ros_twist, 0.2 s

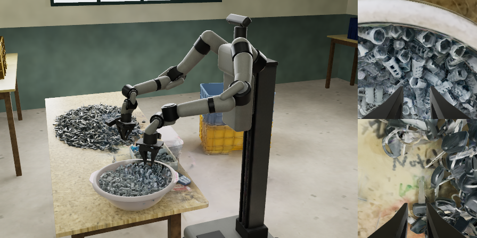R 524 -203 50, 15 6 -99, 33 -95 -1, 18. L 523 263 123, 9 3 -100, -84 54 -6, 25. Camera 919 1699 856, -32 -88 -34, -94 34 0

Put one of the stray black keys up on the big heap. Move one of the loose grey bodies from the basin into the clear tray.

right_twist: {linear: {x: -0.005, y: 0.004, z: -0.004}, angular: {x: 0.00, y: 0.00, z: 0.00}}
right_gripper: {position: 0.019}
left_twist: {linear: {x: 0.000, y: 0.002, z: -0.001}, angular: {x: 0.00, y: 0.00, z: 0.00}}
left_gripper: {position: 0.026}
